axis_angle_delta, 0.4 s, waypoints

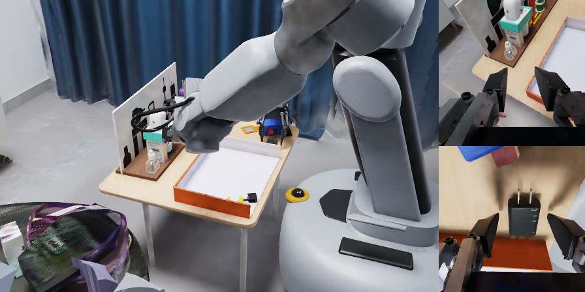R 250 -117 19, -2 26 -97, -100 -9 0, 59. L 386 272 213, 52 -62 -59, -83 -53 -18, 34. Camera -54 1102 756, 32 -80 -51, -93 -36 -1

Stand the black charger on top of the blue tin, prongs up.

right position: -0.1 0.5 -0.9; rotation: 0.70 0.30 0.65 0.2; gripper: 5.9
left position: 0.0 0.0 0.0; rotation: -1.00 -0.02 -0.02 0.1; gripper: 3.5
